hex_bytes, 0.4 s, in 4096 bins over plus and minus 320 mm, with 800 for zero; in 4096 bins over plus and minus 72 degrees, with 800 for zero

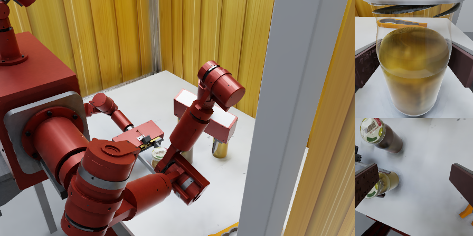R 70 608 757, 1 93 37, 83 20 -53, 81. L -48 738 791, 64 25 -73, -75 -1 -66, 63. Camera 815, 0 57 82, 100 0 0

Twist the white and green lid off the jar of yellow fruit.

80E66A8587CE7A16E623C800800800800800800C41
